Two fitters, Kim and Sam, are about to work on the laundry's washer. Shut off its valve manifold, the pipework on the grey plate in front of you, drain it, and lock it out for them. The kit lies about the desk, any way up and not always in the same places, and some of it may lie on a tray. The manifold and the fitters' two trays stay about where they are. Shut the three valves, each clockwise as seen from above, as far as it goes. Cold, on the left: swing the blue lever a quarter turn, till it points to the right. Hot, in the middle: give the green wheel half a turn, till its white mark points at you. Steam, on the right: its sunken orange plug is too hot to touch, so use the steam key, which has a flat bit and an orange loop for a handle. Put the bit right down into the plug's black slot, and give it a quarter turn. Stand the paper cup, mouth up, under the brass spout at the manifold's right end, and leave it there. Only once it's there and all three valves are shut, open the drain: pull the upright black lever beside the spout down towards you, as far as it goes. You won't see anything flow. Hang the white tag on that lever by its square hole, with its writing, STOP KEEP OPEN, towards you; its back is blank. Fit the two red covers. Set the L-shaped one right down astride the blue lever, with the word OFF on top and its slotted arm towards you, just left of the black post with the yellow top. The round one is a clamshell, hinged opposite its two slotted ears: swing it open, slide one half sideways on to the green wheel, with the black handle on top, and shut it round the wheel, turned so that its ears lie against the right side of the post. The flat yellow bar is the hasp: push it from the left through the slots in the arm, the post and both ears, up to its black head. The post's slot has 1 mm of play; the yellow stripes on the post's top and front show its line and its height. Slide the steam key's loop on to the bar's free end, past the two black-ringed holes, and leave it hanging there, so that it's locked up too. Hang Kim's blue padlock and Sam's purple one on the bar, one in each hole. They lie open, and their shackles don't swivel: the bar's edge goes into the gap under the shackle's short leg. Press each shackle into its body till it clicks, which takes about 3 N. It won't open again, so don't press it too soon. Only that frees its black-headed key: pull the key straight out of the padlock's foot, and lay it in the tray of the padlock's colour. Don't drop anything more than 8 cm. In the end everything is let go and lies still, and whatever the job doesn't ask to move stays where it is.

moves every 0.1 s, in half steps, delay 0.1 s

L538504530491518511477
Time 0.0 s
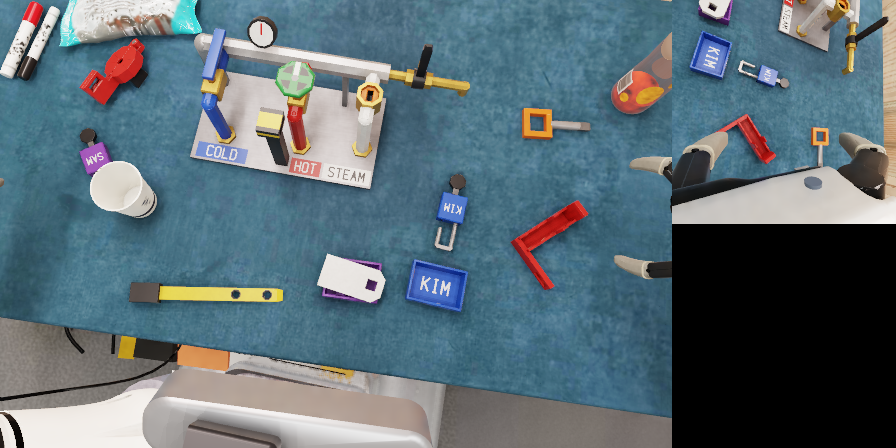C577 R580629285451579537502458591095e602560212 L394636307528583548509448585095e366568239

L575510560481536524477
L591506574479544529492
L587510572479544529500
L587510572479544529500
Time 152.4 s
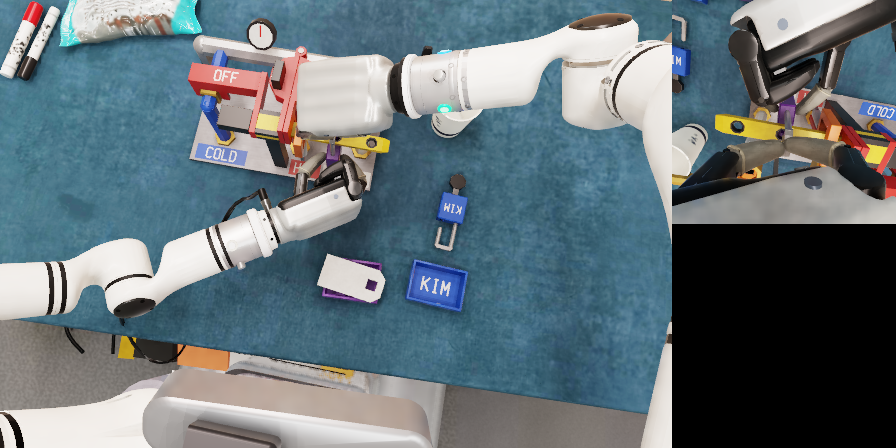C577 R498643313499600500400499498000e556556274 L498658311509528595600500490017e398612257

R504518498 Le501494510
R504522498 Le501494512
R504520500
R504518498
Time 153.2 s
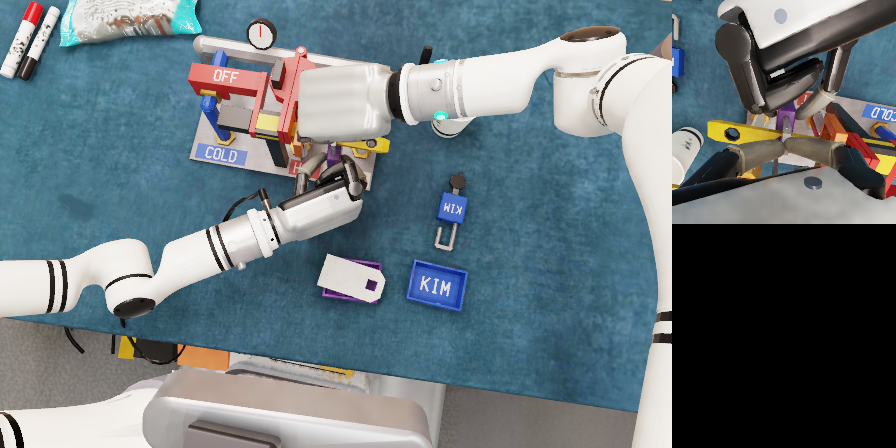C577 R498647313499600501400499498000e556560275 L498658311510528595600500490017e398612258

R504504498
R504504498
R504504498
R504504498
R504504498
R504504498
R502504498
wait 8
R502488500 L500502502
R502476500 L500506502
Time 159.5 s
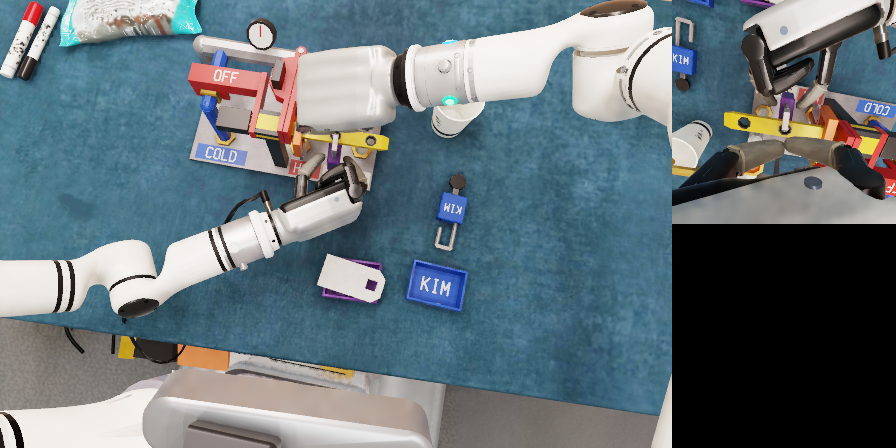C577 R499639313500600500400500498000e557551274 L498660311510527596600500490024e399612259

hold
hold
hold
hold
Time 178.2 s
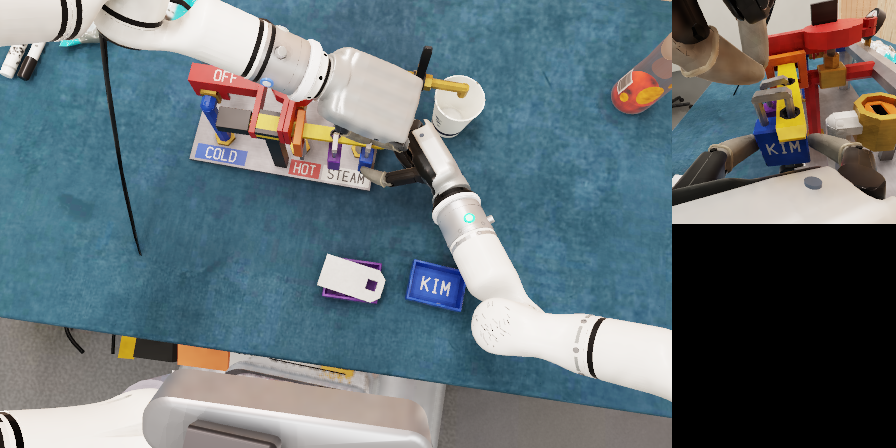C577 R510660313403523509513517598041e583596242 L510644311500600499597500477000e431555292

R505518495 L500480502
R505518495 L500480504
R505518495 L502480502
R505516495 L502484500
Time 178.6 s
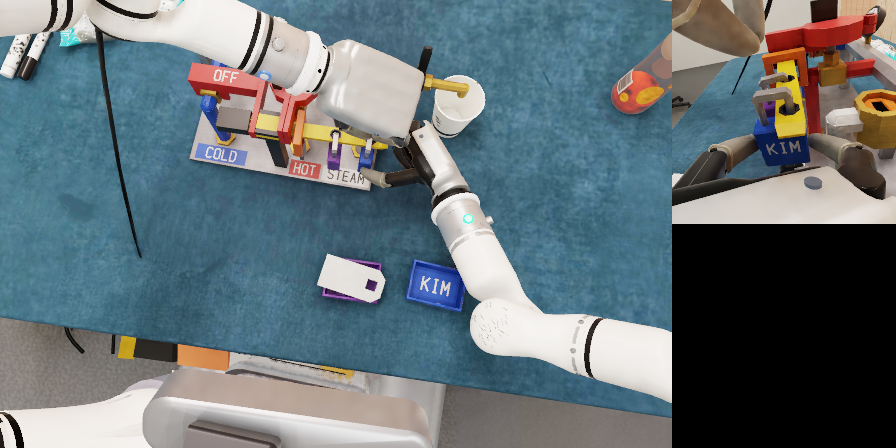C577 R510661313403523509513517598041e583597242 L509641312500600500597500478000e431552292

R505514495 L502490502
R505514495 L502494502
R505514495 L502494502
R506510497 L502494502
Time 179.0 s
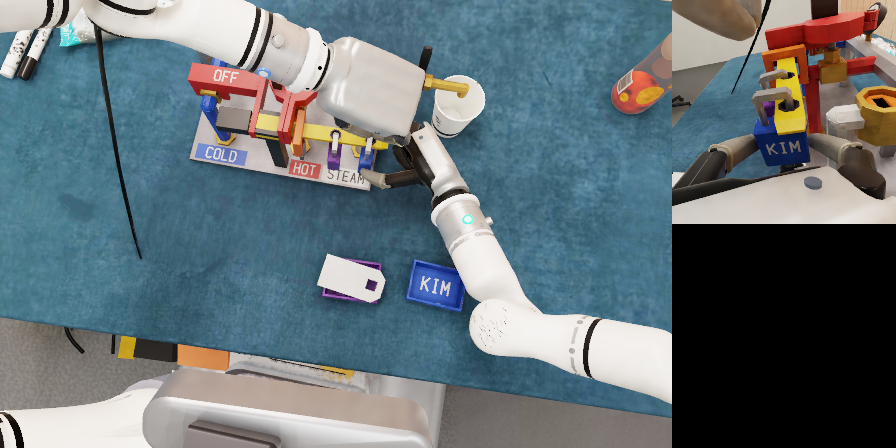C577 R510662312403523509513517598041e582597242 L509640312500600500597500477000e431551292

R504506500 L502496502
R502504500
hold
hold
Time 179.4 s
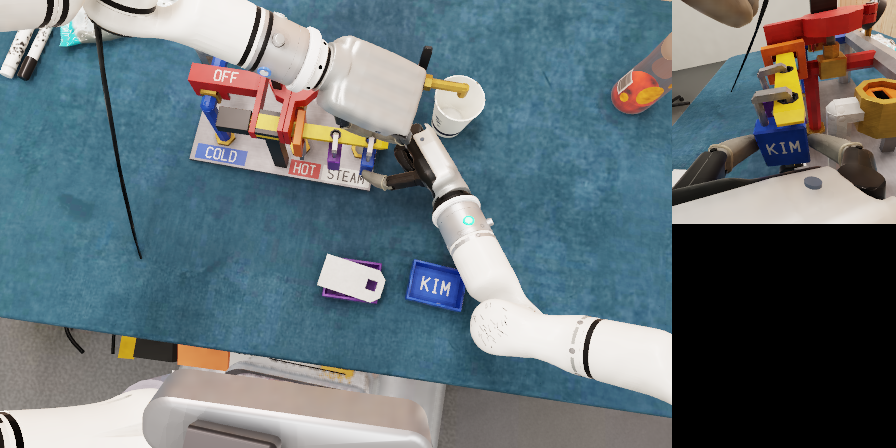C577 R510662312403524509514518597041e582597242 L510640312500600500597500477000e431551292

hold
R500500500502500500518
R500500500502500500518
R500498500500500500514
R502498502500500500506
hold
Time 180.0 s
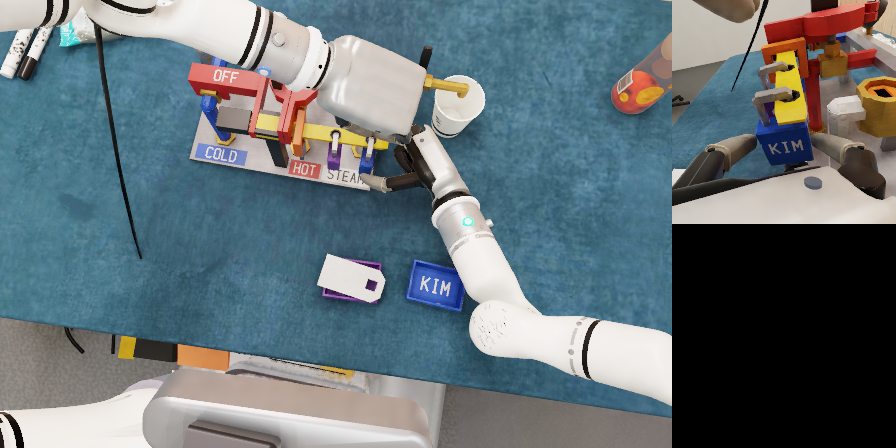C577 R510663312403524509514518597048e582597242 L510640312500600500597500477000e431551292

hold
hold
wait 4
R516496498 L470486498502490498500
R534492496 L439472495502482496500
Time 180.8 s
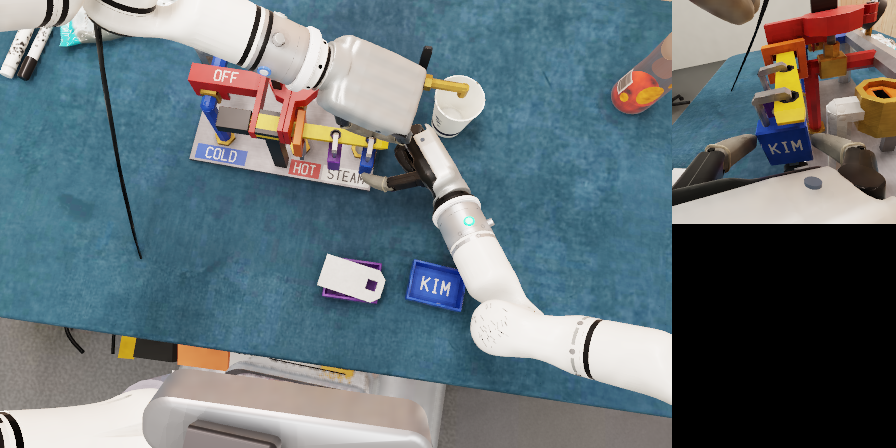C577 R511662312403524509514518597048e583597242 L509639311501600500598499478000e429551291

R528498495 L456480503500484498500
R507502495 L489492507500494500500
R498502496
hold
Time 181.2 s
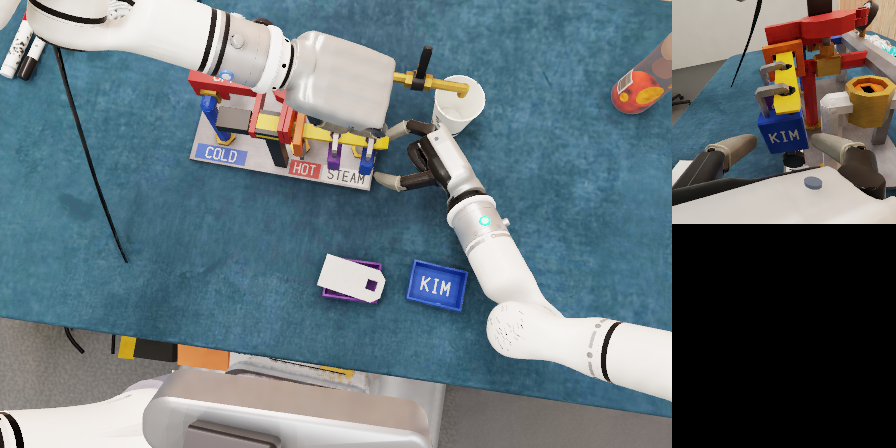C577 R515661312403524509514517598048e585595241 L502636311502600500599498486000e421546290

L500502496
L500502496
hold
hold
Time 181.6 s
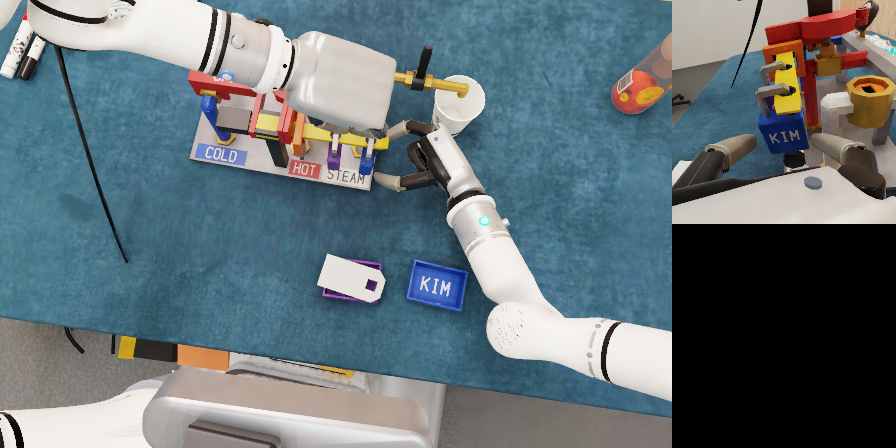C577 R515661312403524509514517598048e585595241 L502636311502600500599498485000e420546289

hold
R510520501513498486490 L449504496502484496500
R523540503525496473490 L400506492503468494500
R502552502526498465500 L375508497499458494500
R478554499524500461500 L379502498499460492500
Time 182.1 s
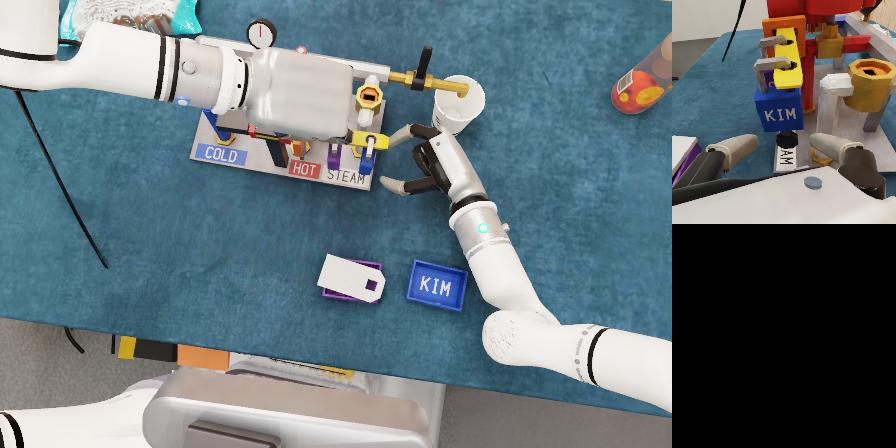C577 R517667312408536511514505599045e582599240 L489637309504600504600496498000e407546285

R475528497512500480500 L378504494497460492500
R494506501 L378506494499460492500
R503498506 L380504494499460490500
L378504492499460490500
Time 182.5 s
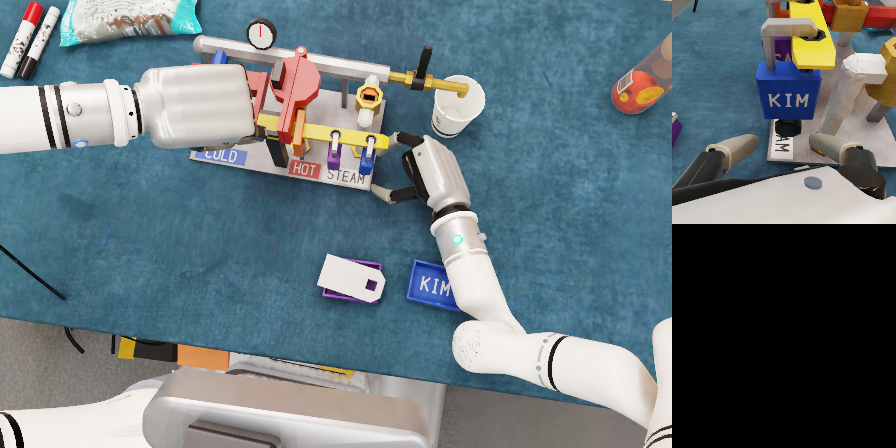C577 R515673312413547514513496599044e577606239 L464639308509599506597490524000e385547272

L380504492501462492500
L378508490501462492500
L378506490501462492500
L378508490501462492500
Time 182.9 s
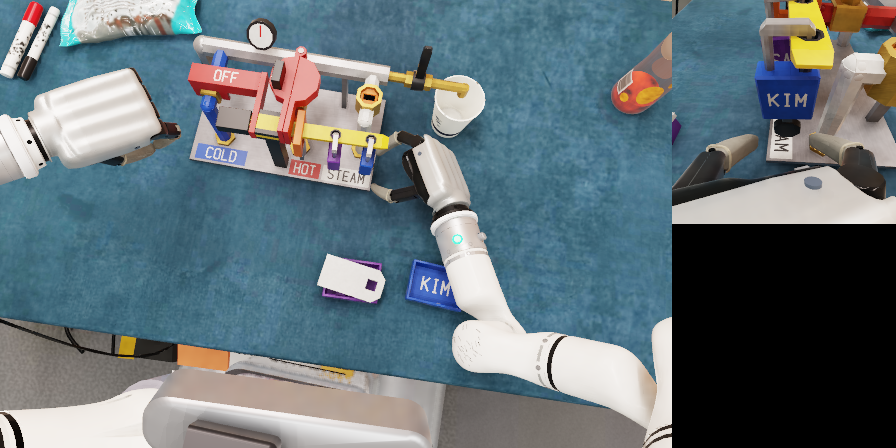C577 R514673312413547514513495599044e576606239 L440640306513599510586484549000e374548257

L380506490501464492500
L380506488501464494500
L431504492502478496500
L479502496500492498500
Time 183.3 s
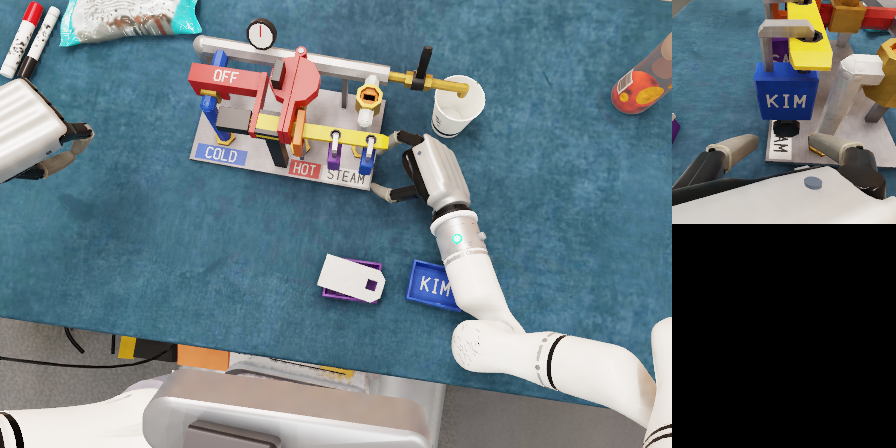C577 R514673312413547514513495599044e576606239 L416641304514598514571480568000e369549247

L504498500
L500498502
hold
hold
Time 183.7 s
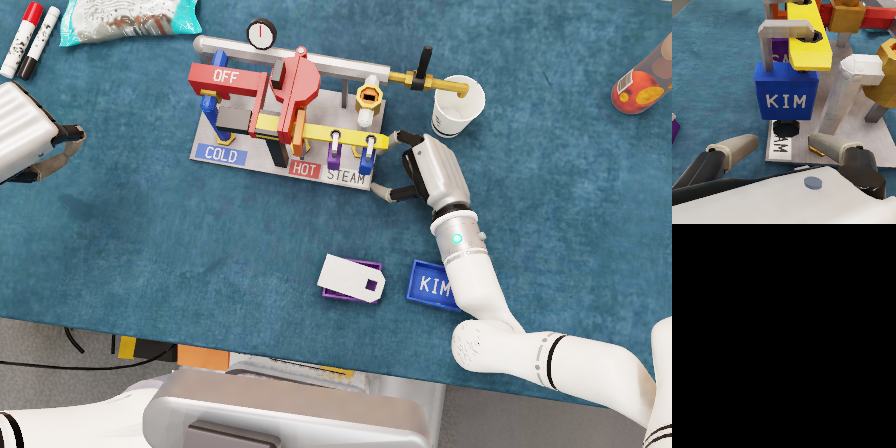C577 R514673312413547514513495599044e576606239 L415641304515598514569479569000e369550246

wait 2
R494504501
R486508502
R484508502
R486508502
R490506501
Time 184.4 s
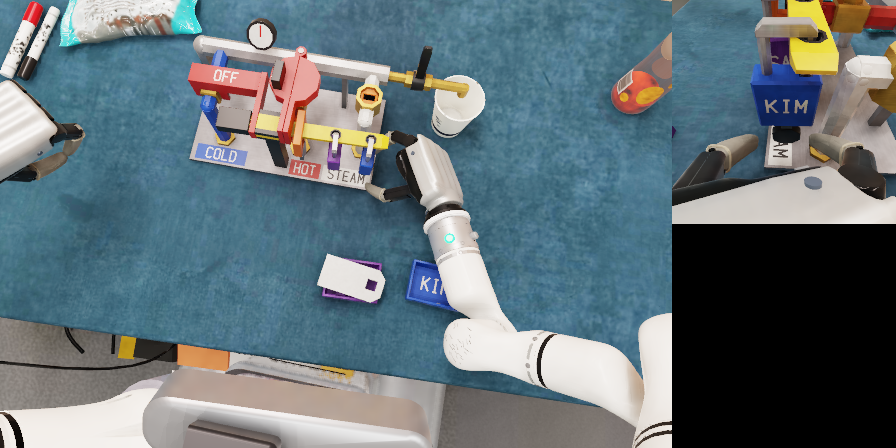C577 R512674313413547514514495599044e574607239 L415641304515598514569479569000e369549246

R490506501
R488506503
R488506501
R494504499
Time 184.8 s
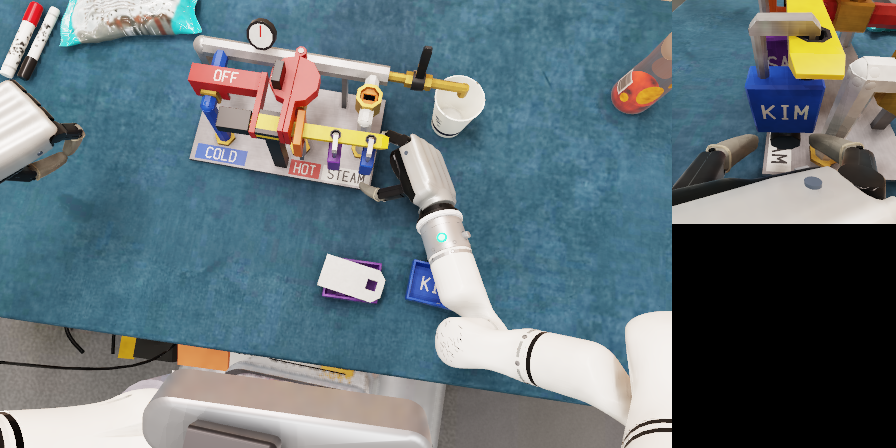C577 R510675313413547514514495599044e572609240 L415641304515598514569479569000e369549246

hold
hold
hold
R500502500498500500460
R500502500498500500460
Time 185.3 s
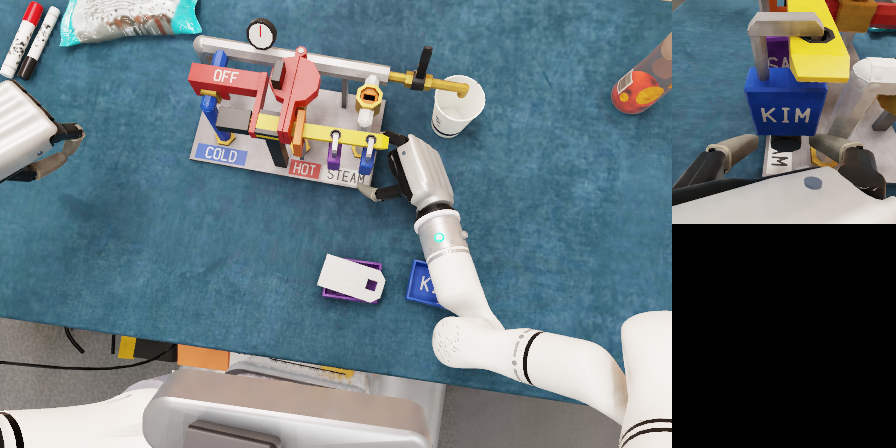C577 R509675313413547514514495599034e572609240 L415641304515598514569479569000e369549246

R498500500500500500480
R500500500500500500480
R500500500500500500480
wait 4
R508500499499500490490
R518500498497500478490
R520500498496502480490
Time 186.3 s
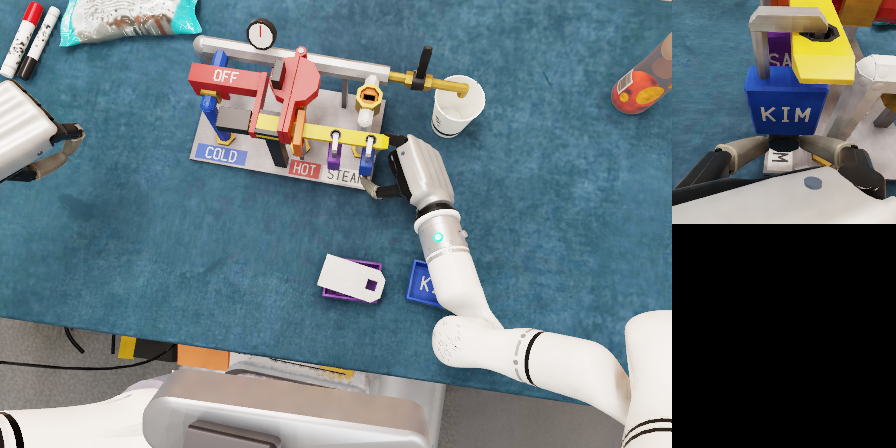C577 R510676313416553514513495599024e573608240 L415641304515598514569479569000e369549246

R516504498496502486490
R512510501497502490490
R510514501497500494490
R506516501
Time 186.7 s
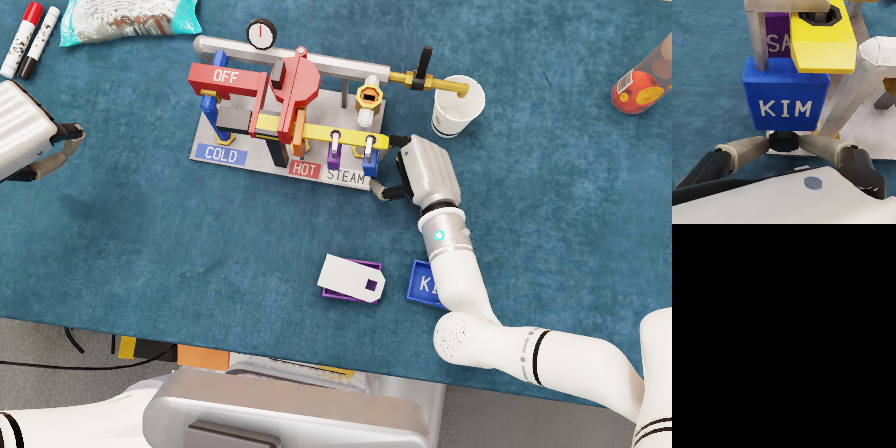C577 R513677313422561513513496599024e574607241 L415641304515598514569479569000e369549246

R504520500
R505518495
R509516495
R520508496
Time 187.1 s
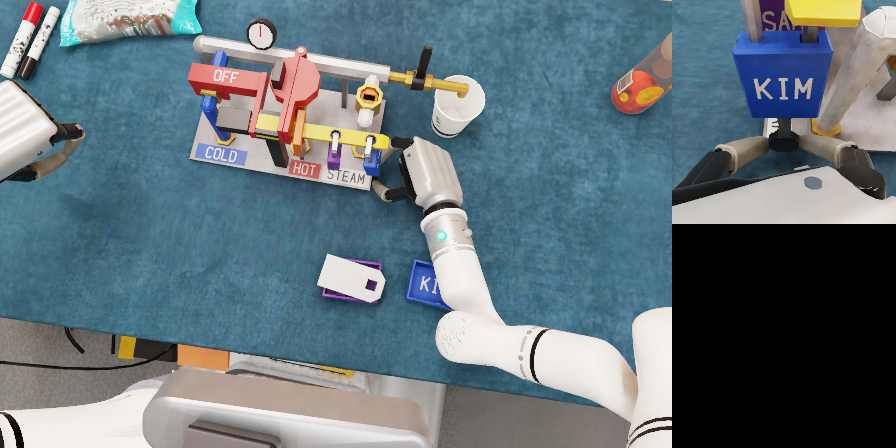C577 R515680313422561513513496599024e574607240 L415641304515598514569479569000e369549246

R523502493
R524498495
R513500494
R509500495
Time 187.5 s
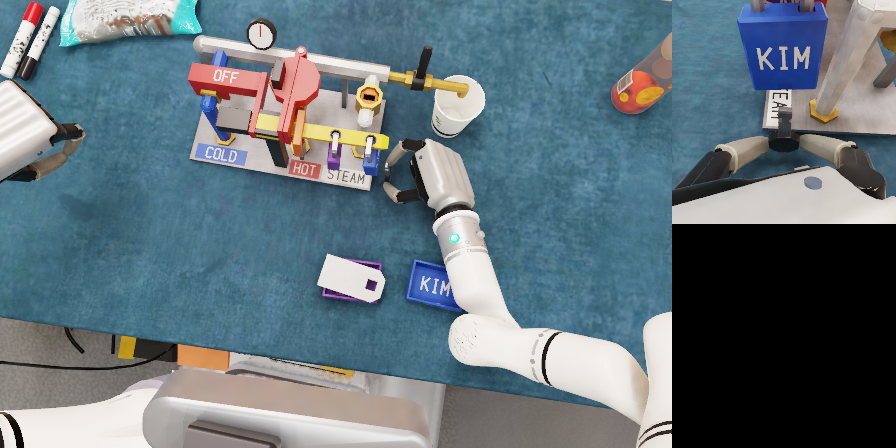C577 R519680312422562513513496599024e575606240 L415641304515598514569479569000e369549246

R511500495
R516498496
R514498496
R514500496
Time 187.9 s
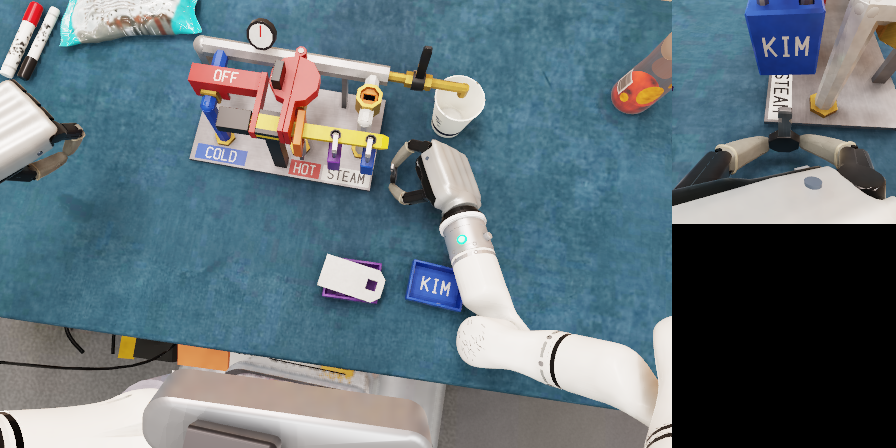C577 R521680312422562513513496599024e577605239 L415641304515598514569479569000e369549246

R511500495
R507502495
hold
hold
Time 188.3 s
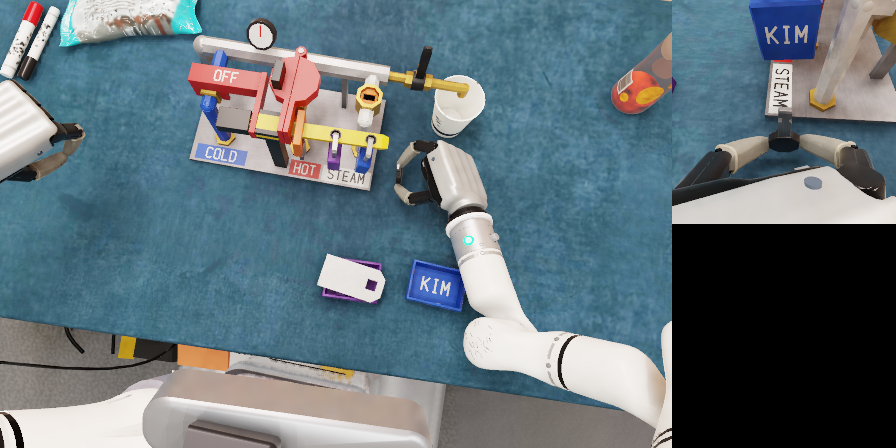C577 R523680311422562512513496599024e578604239 L415641304515598514569479569000e369549246

hold
hold
hold
hold
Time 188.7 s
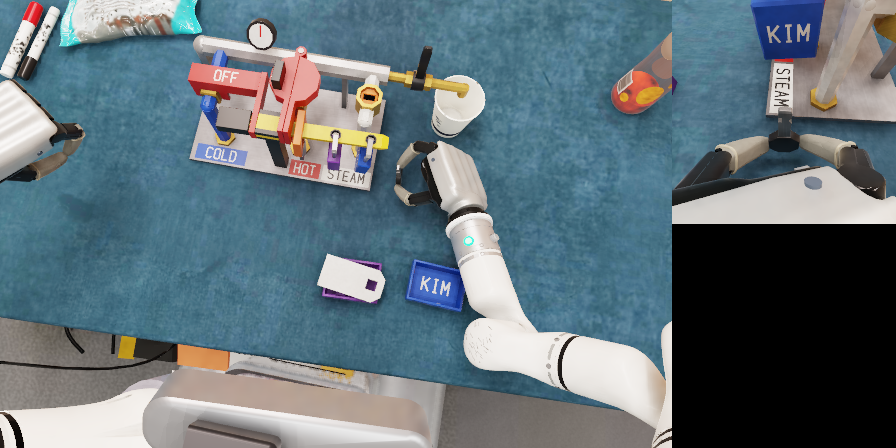C577 R523680311422562512513496599024e578604239 L415641304515598514569479569000e369549246

hold
hold
hold
hold
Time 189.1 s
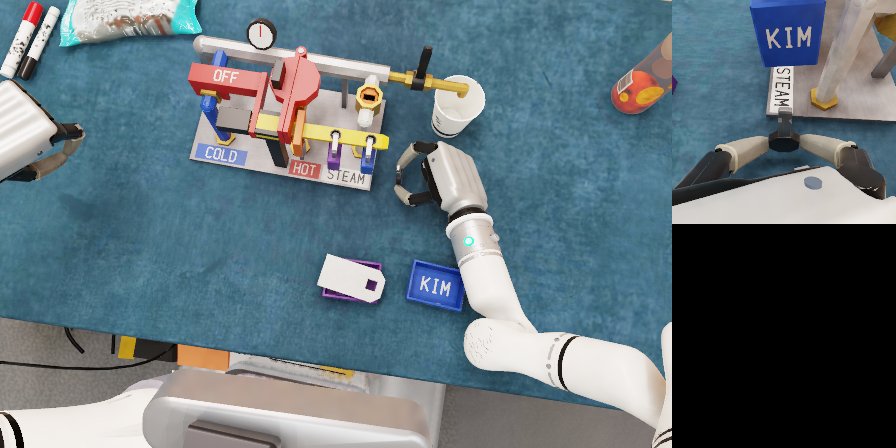C577 R523680311422562512513496599024e578604239 L415641304515598514569479569000e369549246

hold
hold
hold
hold
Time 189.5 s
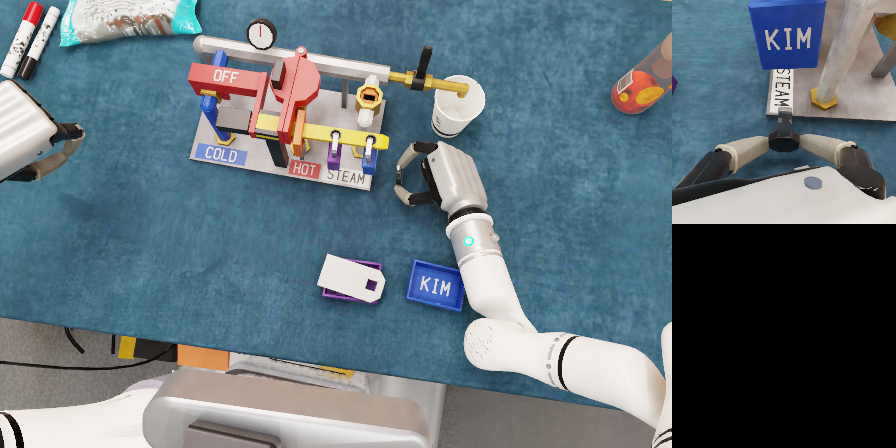C577 R523680311422562512513496599024e578604239 L415641304515598514569479569000e369549246

hold
hold
hold
hold
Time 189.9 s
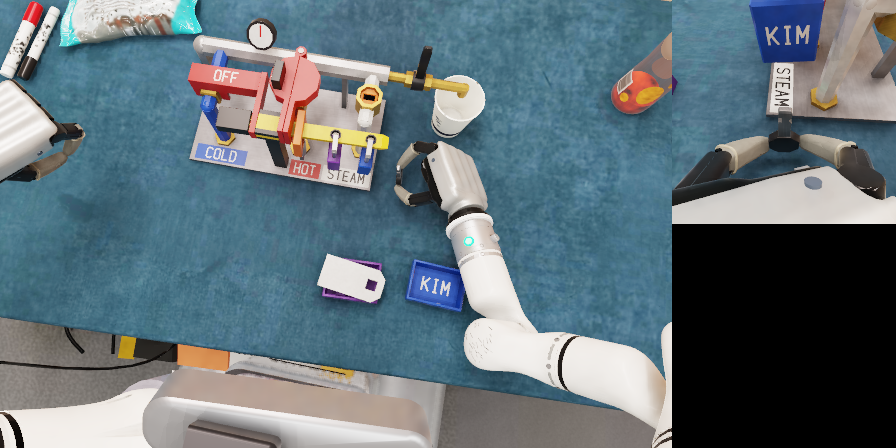C577 R523680311422562512513496599024e578604239 L415641304515598514569479569000e369549246

hold
hold
hold
hold
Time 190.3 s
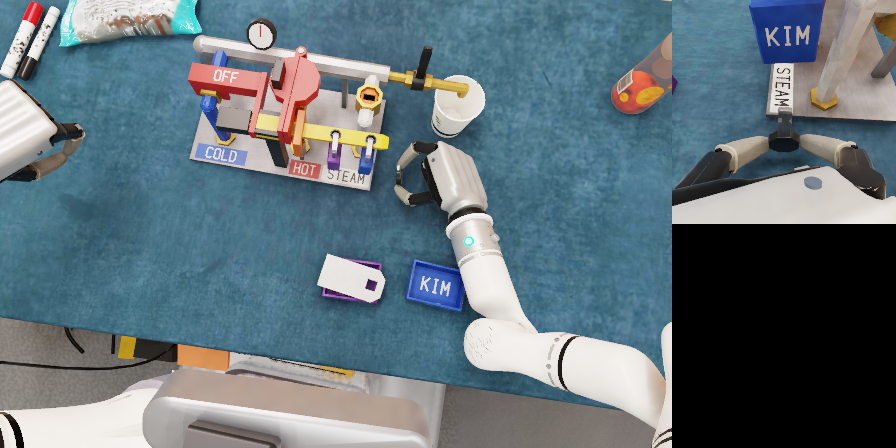C577 R523680311422562512513496599024e578604239 L415641304515598514569479569000e369549246

hold
hold
hold
hold
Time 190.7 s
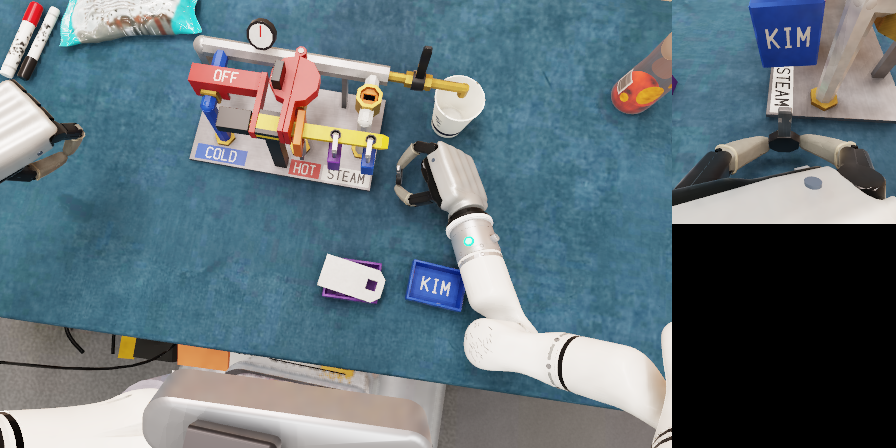C577 R523680311422562512513496599024e578604239 L415641304515598514569479569000e369549246

hold
hold
hold
hold
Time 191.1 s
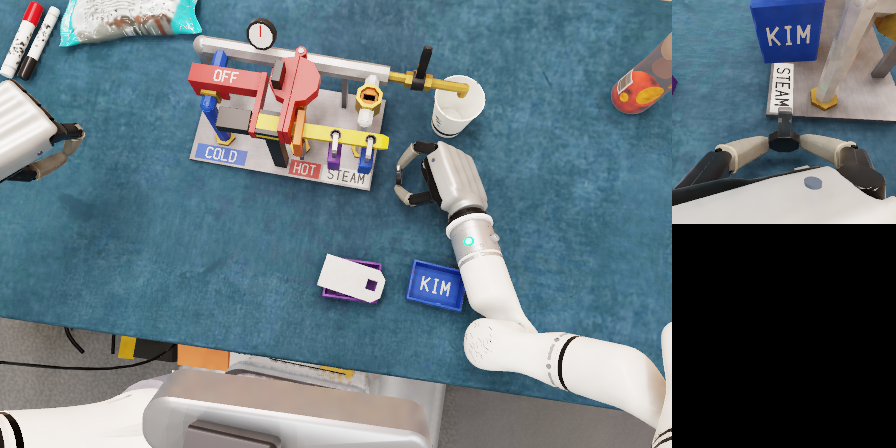C577 R523680311422562512513496599024e578604239 L415641304515598514569479569000e369549246

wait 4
R511494473505486477490
R524490443509472457490
R530484432509470453490
R530484432509468453490
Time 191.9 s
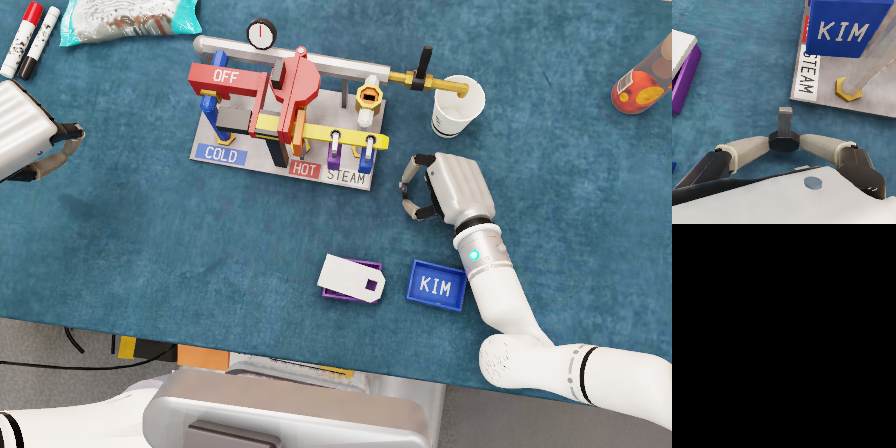C577 R526679303436577505498491600024e583600238 L415641304515598514569479569000e369549246

R526484432507468453490
R528486432506468451490
R526484432507468453490
R528486432509468453490
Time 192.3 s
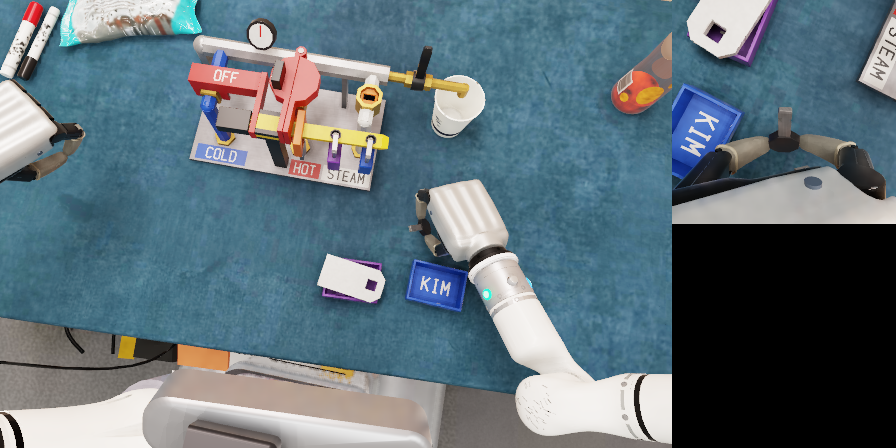C577 R533677289469595498470492595024e590591237 L415641304515598514569479569000e369549246

R526486432509470455490
R526486430507470455490
R520502447504476465490
R514520464503484477490
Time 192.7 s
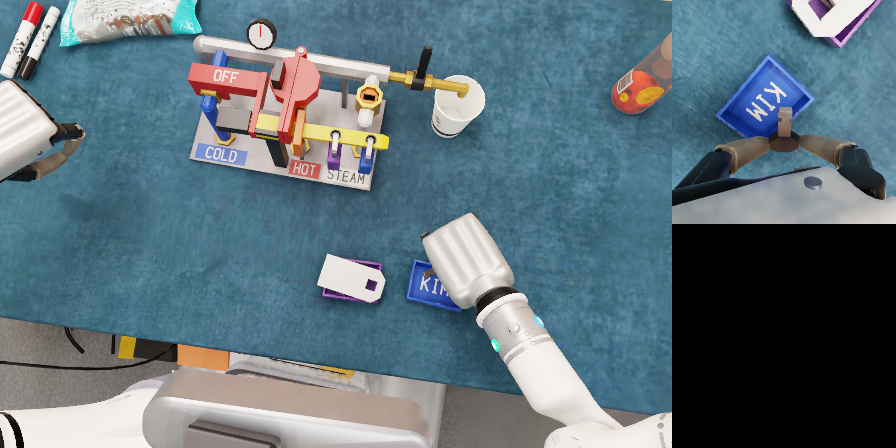C577 R539675275504600501447501585024e593585236 L415641304515598514569479569000e369549246

R506530483503492488490
R497536494
R498522500
R498506500
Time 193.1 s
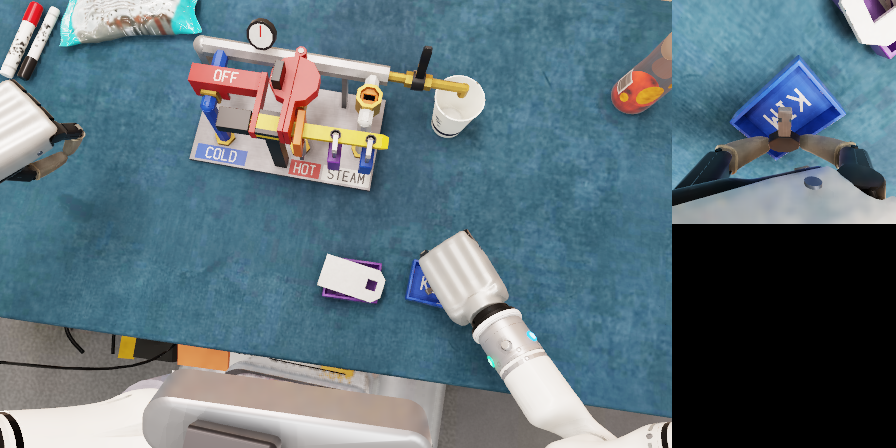C577 R541681272512599503443505582024e592589235 L415641304515598514569479569000e369549246

hold
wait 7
R498498502500500500514
R498498502500500500513
R500500500500500500509
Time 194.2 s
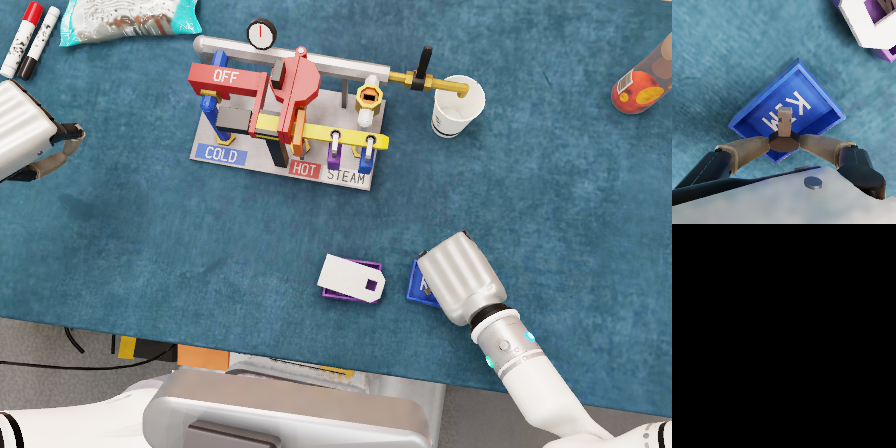C577 R540681272512599503443505582025e591589235 L415641304515598514569479569000e369549246

hold
hold
hold
hold
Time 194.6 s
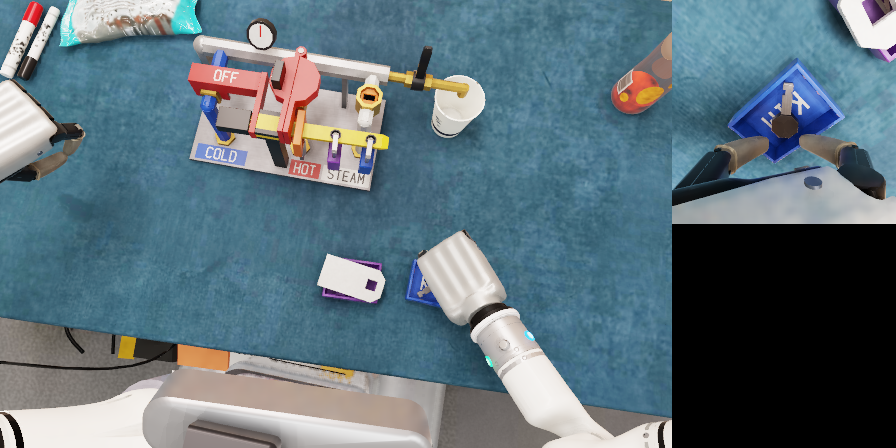C577 R540681272512599503443504582026e592588235 L415641304515598514569479569000e369549246

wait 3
R502472502
R502442502
R519432538502506504500
R532438569503512508500
R526464551502508504500
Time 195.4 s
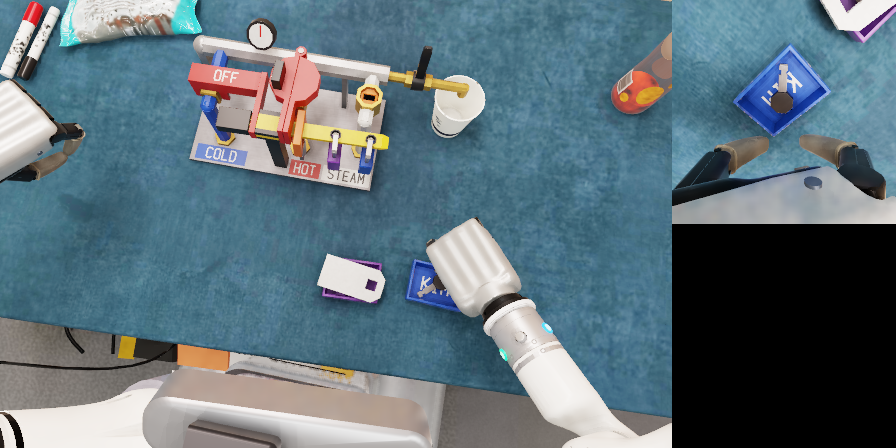C577 R542670277509600503446503584027e594581237 L415641304515598514569479569000e369549246

R506490513
hold
hold
hold
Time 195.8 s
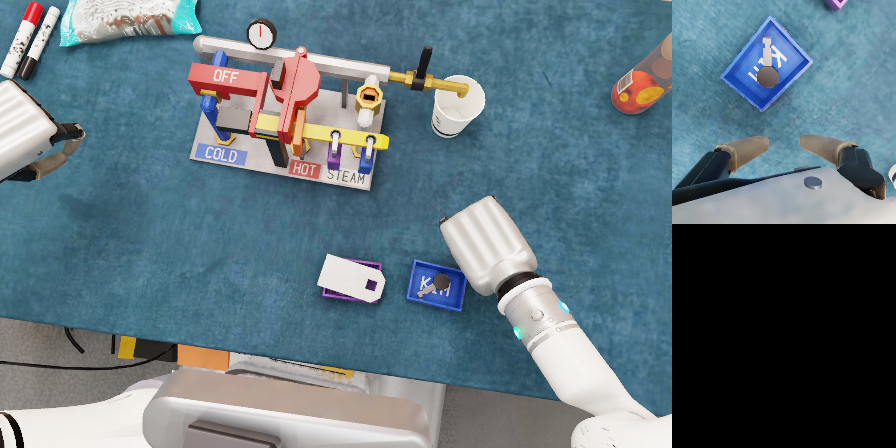C577 R544667281508600503447502585027e595575239 L415641304515598514569479569000e369549246

R513478543501504506521
R526456584503508512521
R530444605507512509511
R522446600503512510500
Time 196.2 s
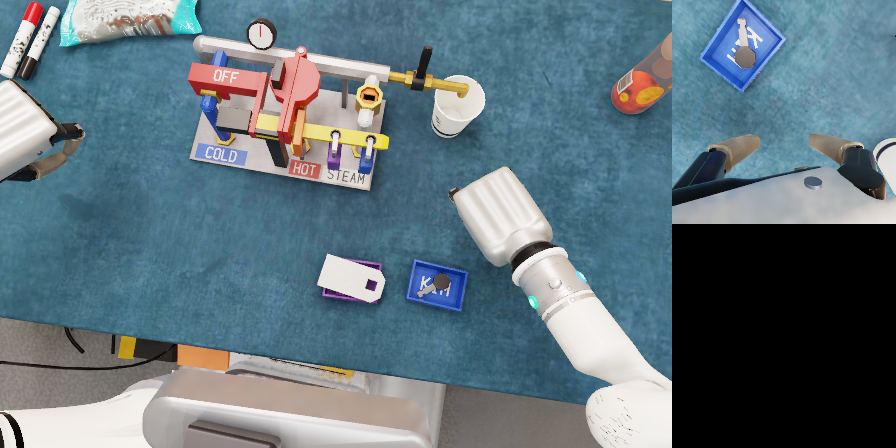C577 R547662291502600504451498587043e594569242 L415641304515598514569479569000e369549246

R512442601501514508500
R510442602501516506500
R502440600499516508500
R502440600499518506500
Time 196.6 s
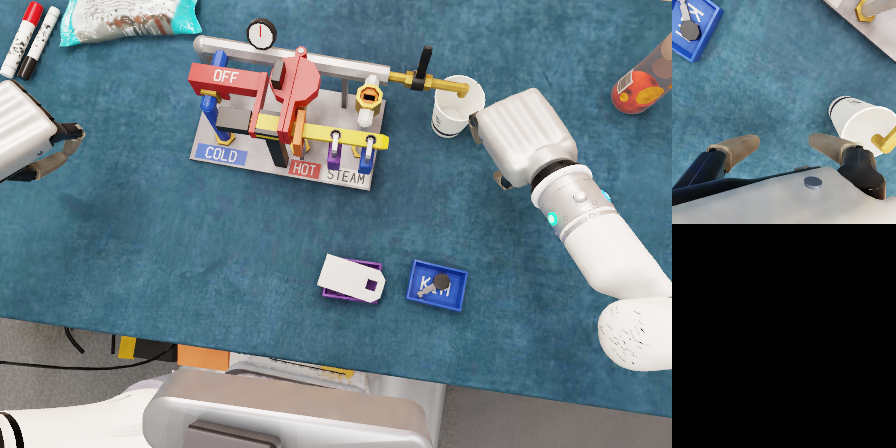C577 R550650312496600504461495592043e590557249 L415641304515598514569479569000e369549246

R490440600501520506500
R479444597501522508500
R447458581507524507500
R421472564513526507500
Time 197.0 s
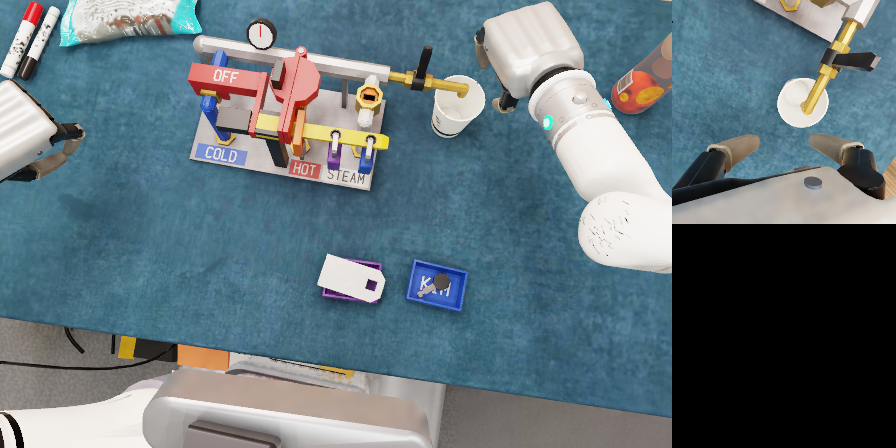C577 R547638332493600506476492597043e582551258 L415641304515598514569479569000e369549246

R409506531511522509500
R419522516513518507500
R456538505506510503500
R486540502
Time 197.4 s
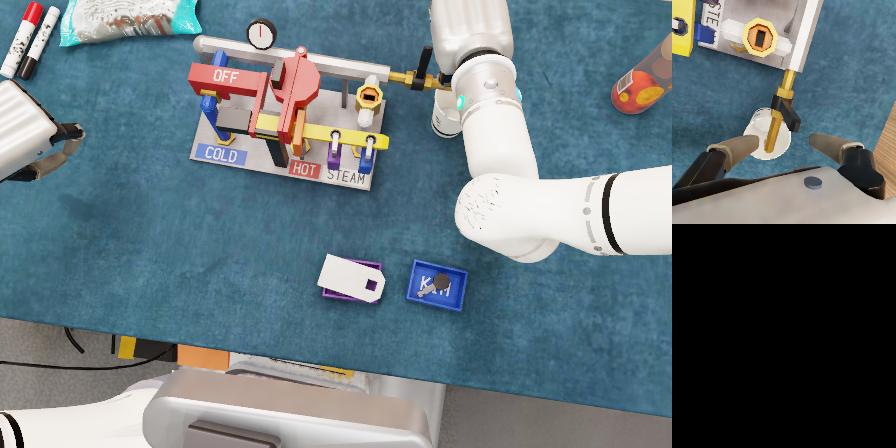C577 R530640339490598515490483598043e569559269 L415641304515598514569479569000e369549246

R504524502
R502510500
hold
hold
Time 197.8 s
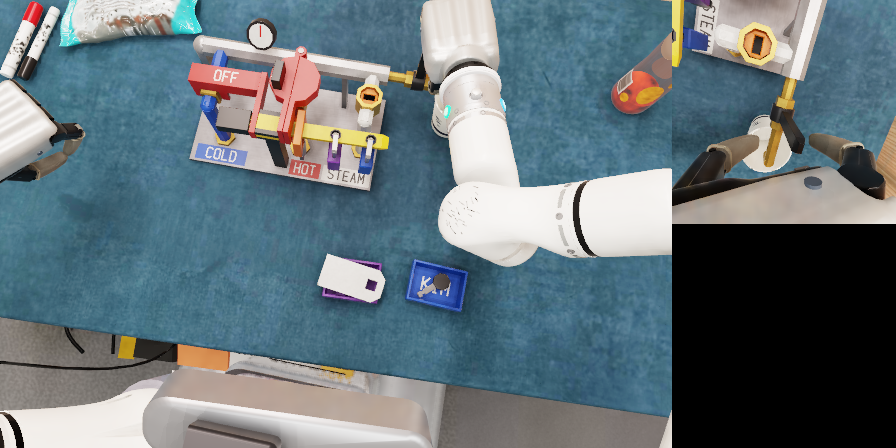C577 R530644339490598516490483598043e567564270 L415641304515598514569479569000e369549246

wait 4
R498496480
R496492462
R493496455
R493500455
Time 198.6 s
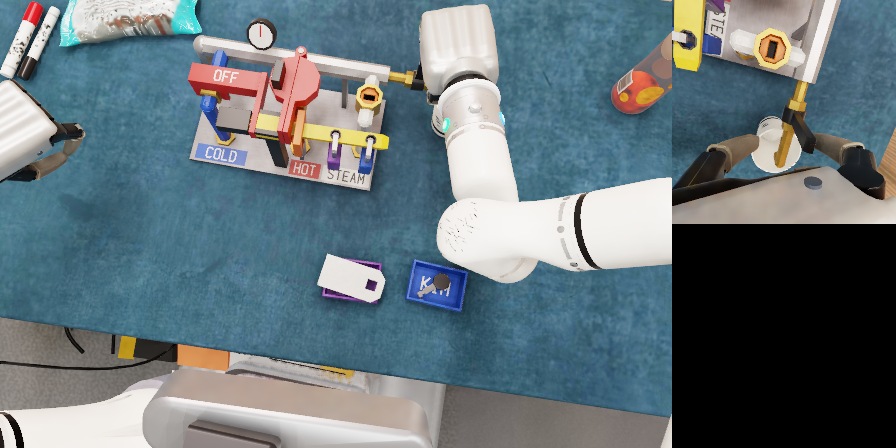C577 R529643334490598516491483598044e567565270 L415641304515598514569479569000e369549246

R490512453
R490518453
R491526455
R491530459
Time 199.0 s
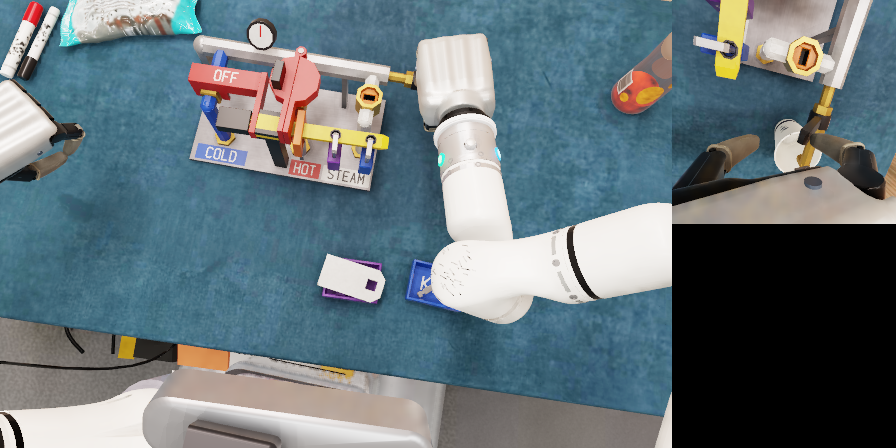C577 R528645326490598517491482598045e568569270 L415641304515598514569479569000e369549246

R492534465
R493532473
R493528479
R496516486
